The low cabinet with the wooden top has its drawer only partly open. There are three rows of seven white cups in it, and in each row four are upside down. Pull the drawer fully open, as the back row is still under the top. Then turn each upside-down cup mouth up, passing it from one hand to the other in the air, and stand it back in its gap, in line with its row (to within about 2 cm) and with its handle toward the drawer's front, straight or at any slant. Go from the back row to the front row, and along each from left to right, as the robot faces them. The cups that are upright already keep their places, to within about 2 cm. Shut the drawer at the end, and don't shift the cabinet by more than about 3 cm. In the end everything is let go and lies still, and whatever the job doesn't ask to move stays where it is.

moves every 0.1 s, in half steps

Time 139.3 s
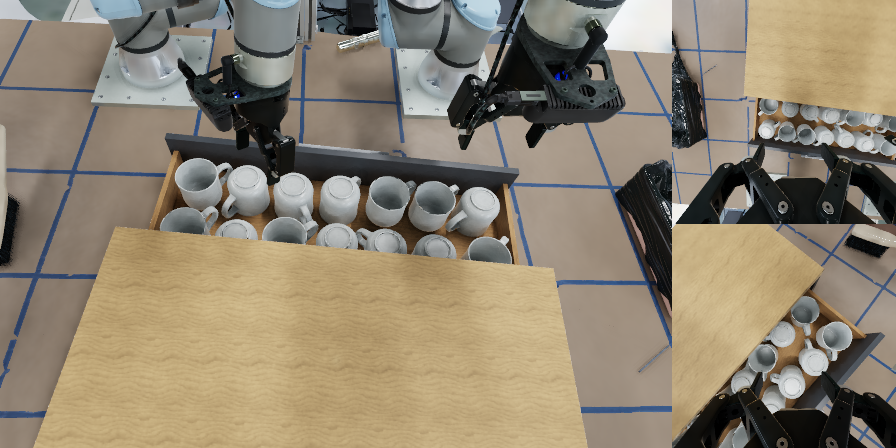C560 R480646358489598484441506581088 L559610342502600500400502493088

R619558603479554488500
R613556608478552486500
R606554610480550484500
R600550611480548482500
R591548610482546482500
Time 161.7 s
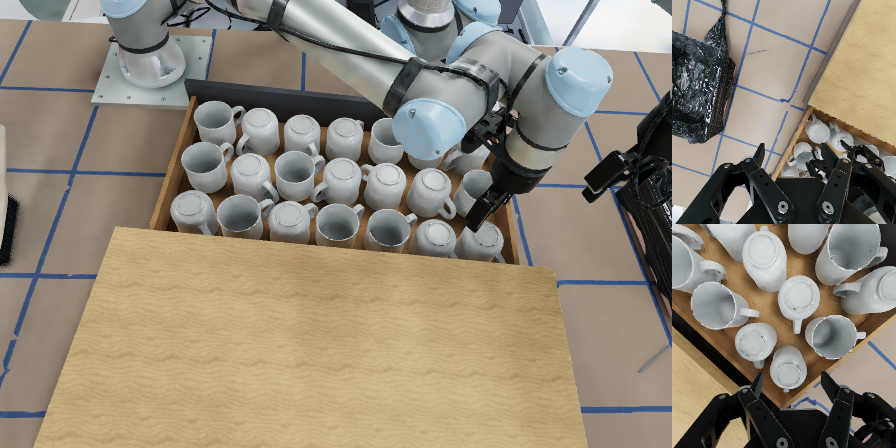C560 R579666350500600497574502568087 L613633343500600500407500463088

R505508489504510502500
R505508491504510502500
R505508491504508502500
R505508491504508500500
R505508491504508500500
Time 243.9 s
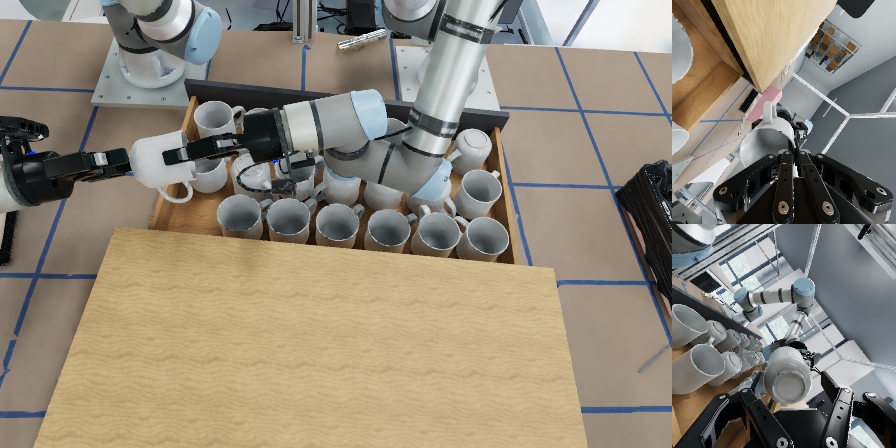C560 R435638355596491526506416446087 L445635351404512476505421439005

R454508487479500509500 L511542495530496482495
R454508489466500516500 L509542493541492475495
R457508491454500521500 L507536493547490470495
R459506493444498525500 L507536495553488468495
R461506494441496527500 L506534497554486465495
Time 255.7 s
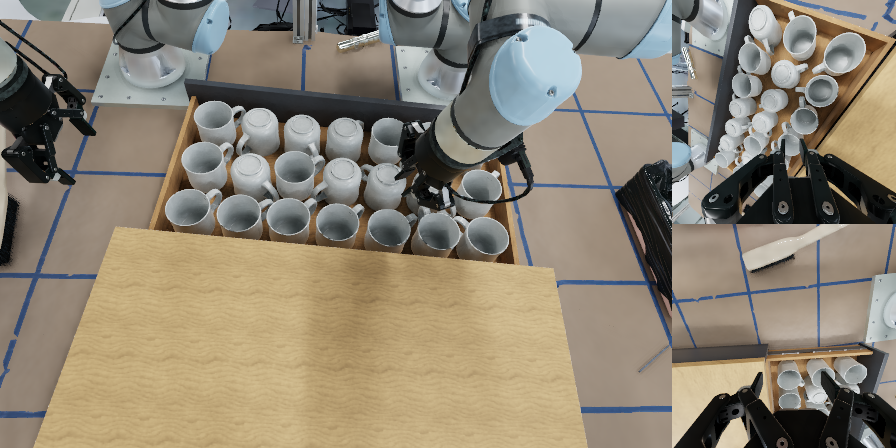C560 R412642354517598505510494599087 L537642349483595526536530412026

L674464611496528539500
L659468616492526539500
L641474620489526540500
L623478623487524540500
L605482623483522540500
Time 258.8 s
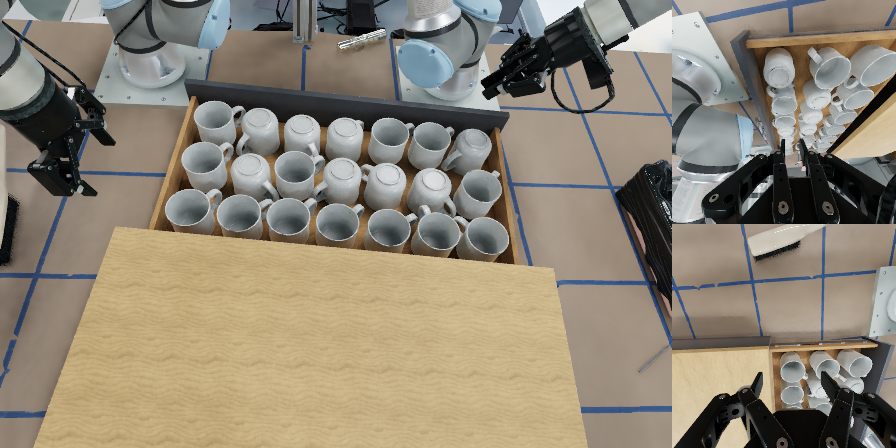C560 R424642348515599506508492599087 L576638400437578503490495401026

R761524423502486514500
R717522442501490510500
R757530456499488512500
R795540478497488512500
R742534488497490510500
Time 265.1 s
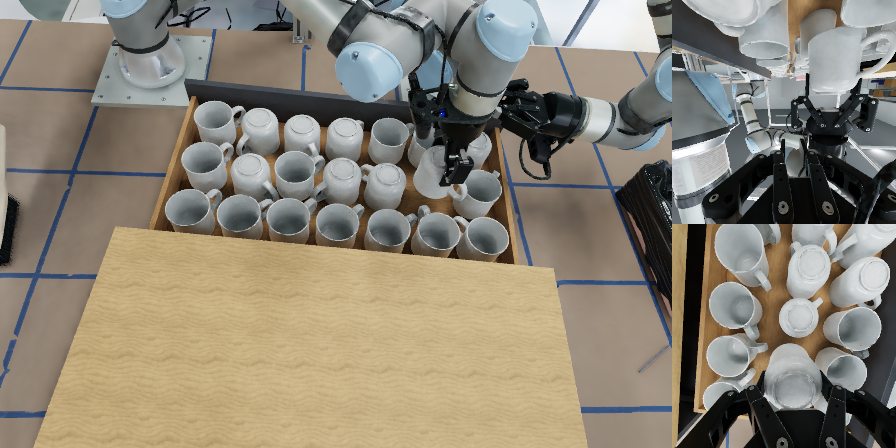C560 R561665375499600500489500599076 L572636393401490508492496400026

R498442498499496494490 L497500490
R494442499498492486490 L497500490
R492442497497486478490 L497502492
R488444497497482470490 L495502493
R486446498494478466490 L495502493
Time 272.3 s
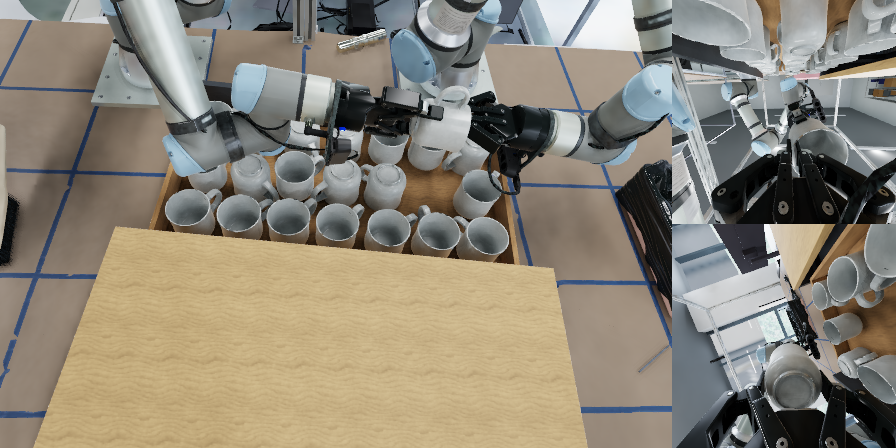C560 R552633375599510491494593537077 L555635384401490508492496400009

R500500498500500500514 L500500502500500500492
R500500498500500500511 L500500502500500500492
R488500499500500500511 L510504501
R478498501500500500511 L520508500
R466496500500500500510 L526518499
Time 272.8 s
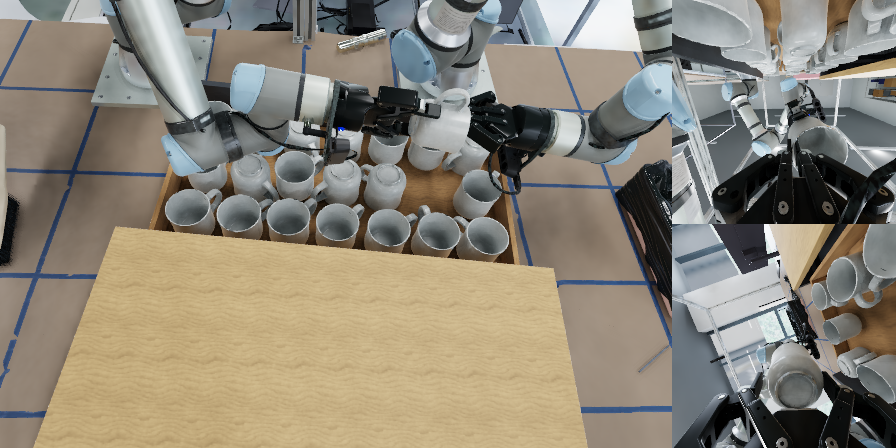C560 R551633375599510491494593537087 L555636384401490508492496400008

R460496503 L530526497498500498493
R458496503504500504500 L528532497495500489493
R458496503509500507500 L524536497489500479493
R460498503522502516500 L522536497484502466493
R462500502533504522500 L518536498481502454493
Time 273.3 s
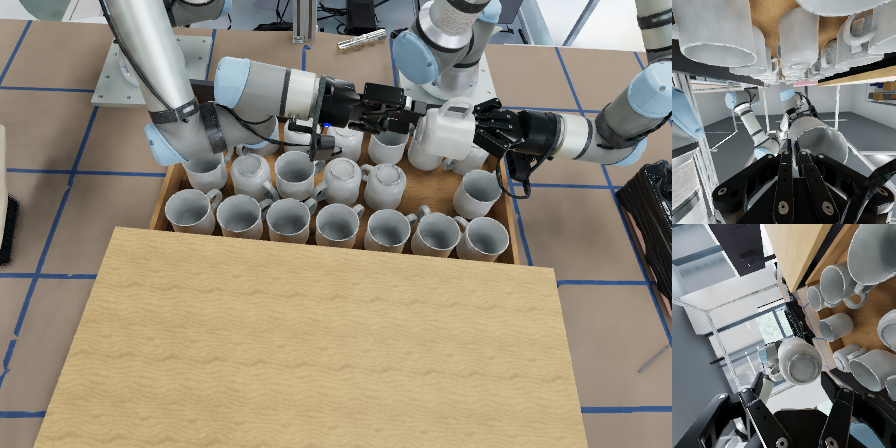C560 R545633376599513492491591541087 L559640383400498508492493401008

R464502502542508529500 L516534498478502446493
R466504502548510535500 L516532498475502441493
R468506502553514536500 L514530496473504439493
R468508504553516538500 L514528496472506437493
R470510503553518538500 L512526497472508437493
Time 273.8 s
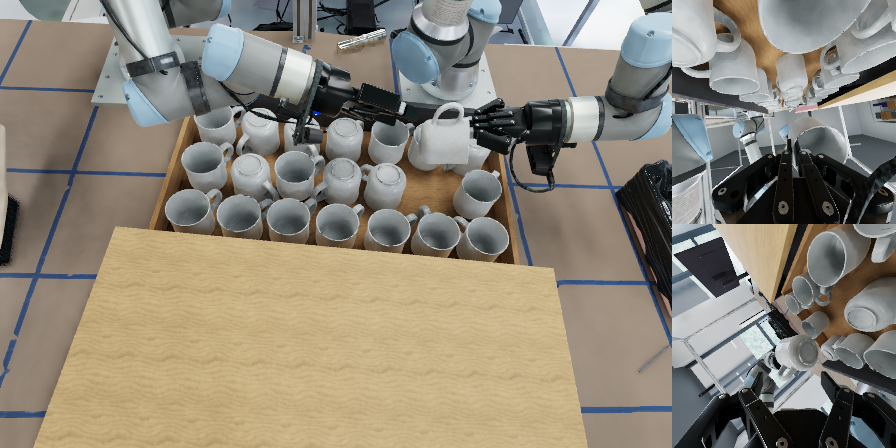C560 R540633376594532492480576562087 L561645383405529508486483402008

R472510505553520540500 L512526499474508437493
R476510505553522540500 L512524499474510437493
R478510505553524540500 L512522499476510436493
R478508505551528540500 L512520499476512436493
R480508504549530541500 L512518497476514436493
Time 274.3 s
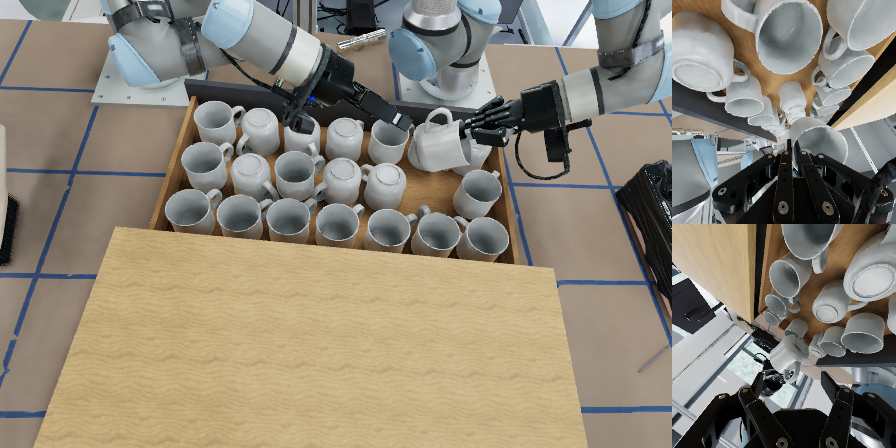C560 R537634376585553493476551583087 L563649383420560507474477406008

R480508504547532539500 L512518497478514436493
R482506502545534539500 L512516497478516436493
R484506502543536539500 L512514497480516436493
R484506502543536539500 L512514497480518436493
R486504502541538540500 L512512497482518436493
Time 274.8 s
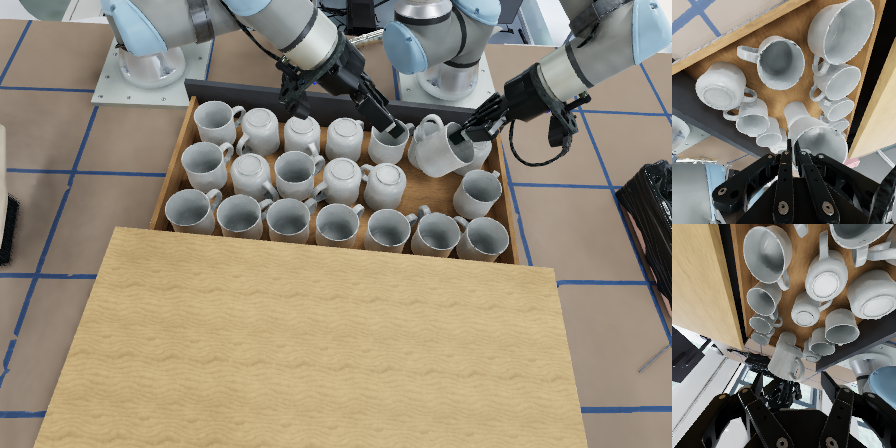C560 R534636376570571494484525595087 L564651383445584505458479412008

R486504502539540542500 L512512499482520436493
R486504502537542542500 L512510497484520435493
R486504502535544542500 L512510497486520435493
R488504501533546540500 L510508497489520437493
R488506501531546541500 L510508497489520439493
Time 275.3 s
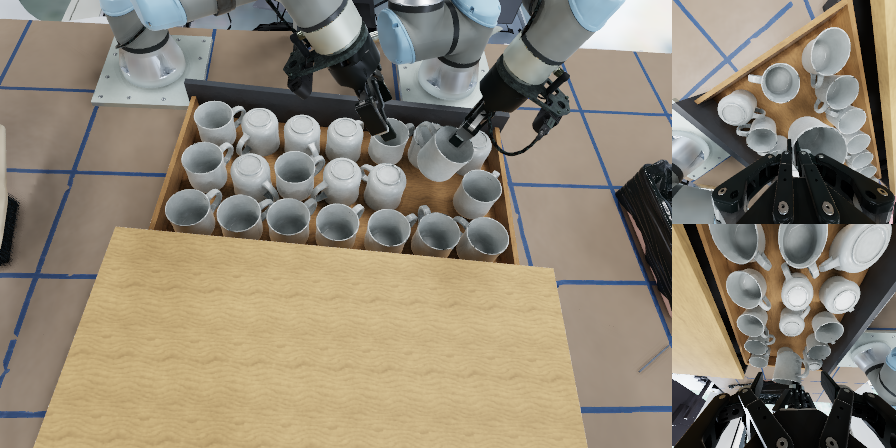C560 R532636377552585495503504600087 L566653383477597503443489418008

R490506501524536531500 L508506497492516453493
R490506501522536530500 L508504497494512462493
R490506501520536530500 L508504497496510468493
R492504501515530526500 L506506497497508478493
R492504501515534528500 L506506499498506484493
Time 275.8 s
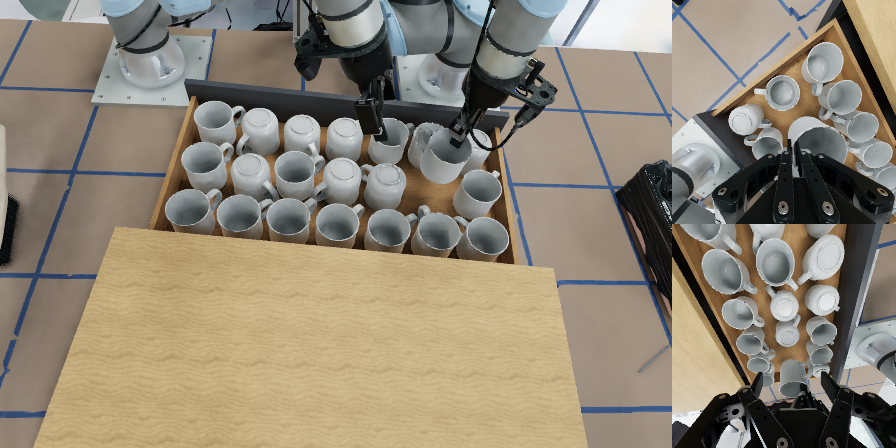C560 R531636377537593496522495597087 L566654383497600500437498423007

R492506501516536532500 L504508500499504490493
R492506501513532527500 L504506500
R492506501513534529500 L504508500
R492506501511536529500 L504508500
R492504499509530525500 L504508500
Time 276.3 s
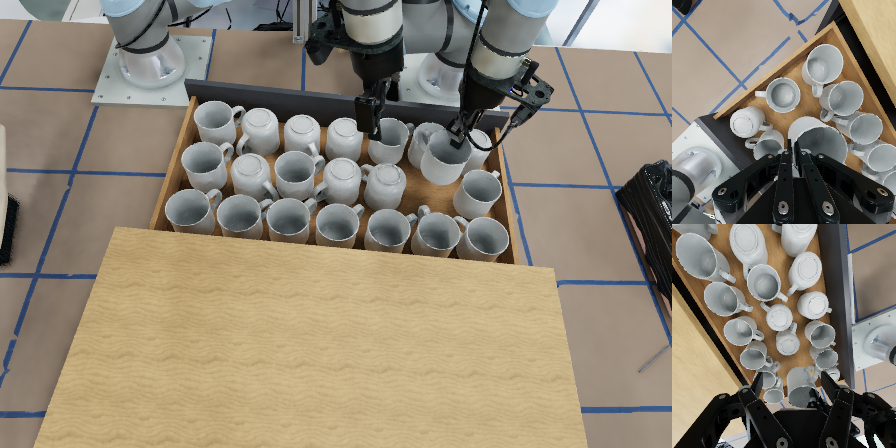C560 R530637377524597498538493592087 L567655383500600500436500423007

R492504499509526521500 L504508500
R492504499506522517500 L504506500
R494504501506516513500 L504506498
R496504500503510508500 L504504498
R498504500503506506500 L504504498
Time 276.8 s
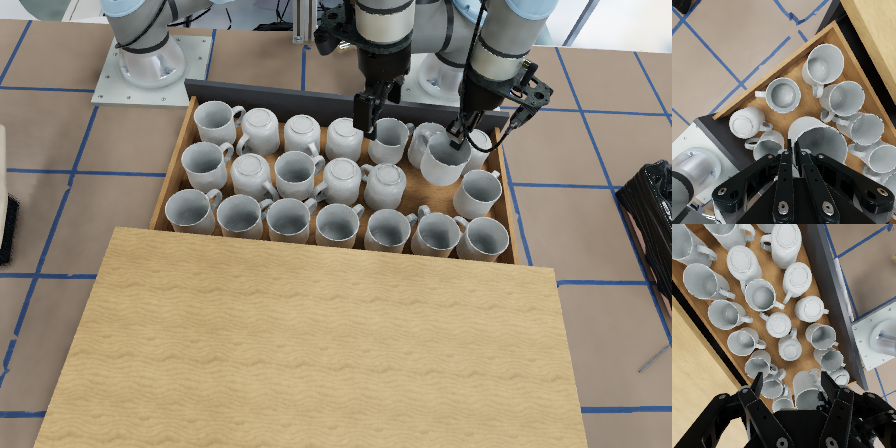C560 R529637377515599498549494587087 L567655382500600500436500423007

L504502500
hold
hold
hold
hold
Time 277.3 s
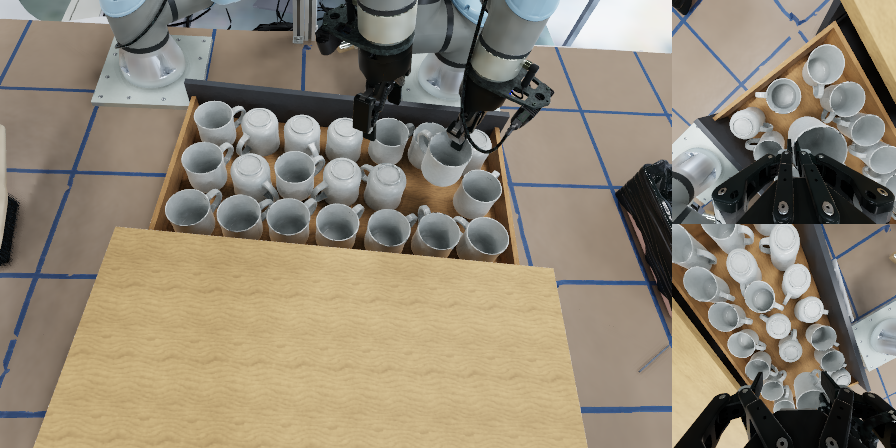C560 R529638377513599499551494586087 L567656382500600500436500423007

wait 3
R504510500498496500500 L498512498494500503493
R506522501498494500500 L498524496486500504493
R510534501498484504500 L498534496486500504493
R510542503499478506500 L498540496488500503493
R510546503497472508500 L498542498492500503493
R510546501497468510500 L498542498
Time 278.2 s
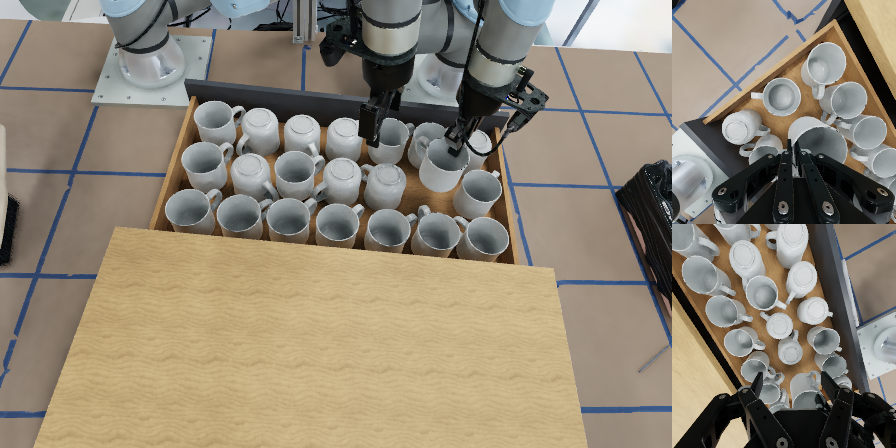C560 R530642377511599499543496590087 L567661382499600495436495424007

R512544501497466510500 L498542498
R510542501497464510500 L498540498
R512538501497462510500 L498538500
R510536501499462510500 L498534500
R508534501499462512500 L500532500
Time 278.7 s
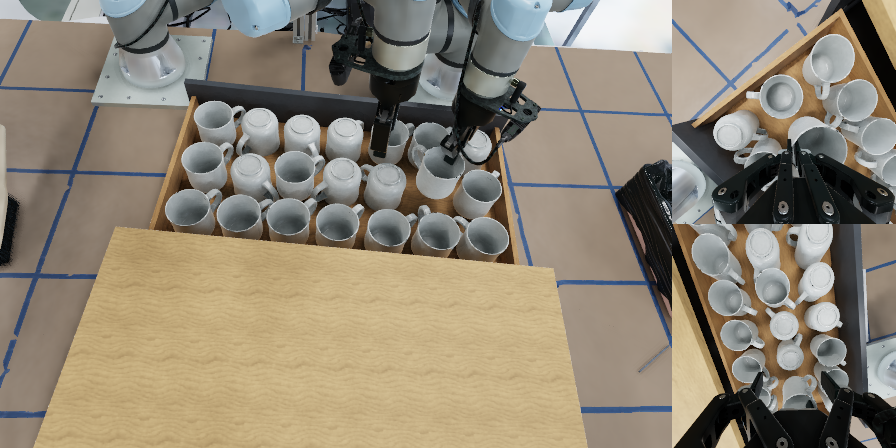C560 R532648377506600499528499596087 L567666382498600494436495424007

R508530501499464512500 L500530500
R508528501499466510500 L500528498
R506526501499472508500 L500526498
R506524501501478506500 L498524498
R506524499500486504500 L498522498
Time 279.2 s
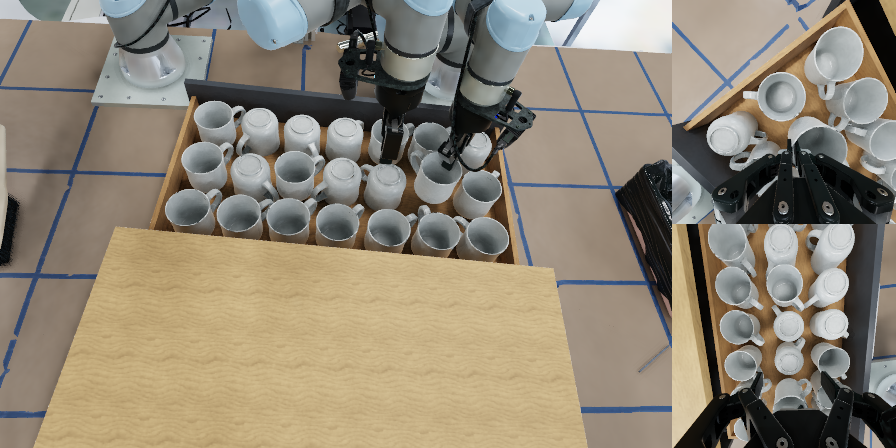C560 R533653377501600500510500600087 L567671382498600494436495424007

R506522499500492502500 L498520498
R506520499 L498518500
R506518499 L498518500
R504518502 L498516500
R504518502 L498514500
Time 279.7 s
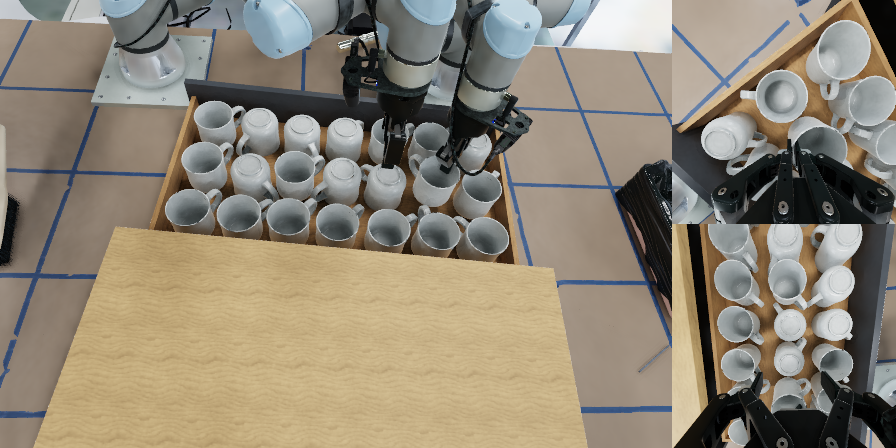C560 R534655377500600500507500600087 L567674382498600494436495424007

R504516502 L498514498
R504516502 L500512498
R502514502 L500512498
R502514502 L498510498
R502512500 L498510500
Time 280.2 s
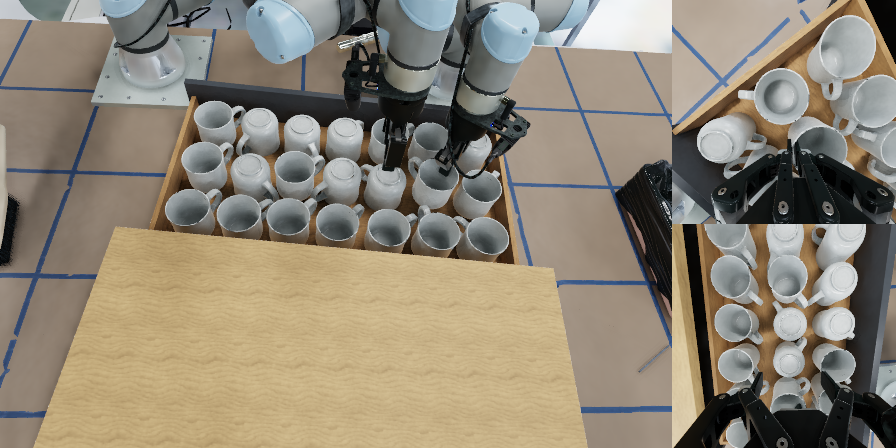C560 R534657377500600500507500600087 L567675382498600494436495424007

R502512500 L498510500
R502512500 L498510500
R502512502 L498508500
R502512502 L498508498
R502510502 L498508498
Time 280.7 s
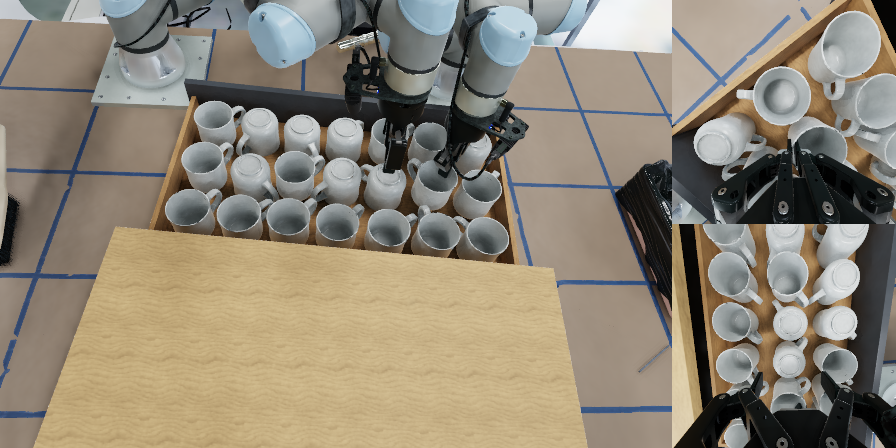C560 R535659377500600500507500600087 L567677382498600494436495424007

R500508502 L498506498
R500508500 L498506498
R500508500 L498506500
R500508500 L498506500
R502508500 L498506500
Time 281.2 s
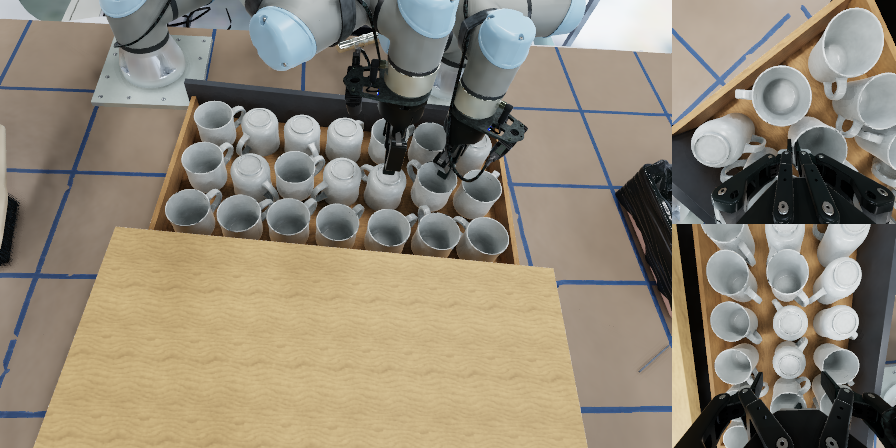C560 R535660377500600500507500600087 L567678382498600494436495424007

R502508502 L498506500
R502506502 L500506498
R502506502 L500506498
R500508500 L500506498
R500506500 L498504498
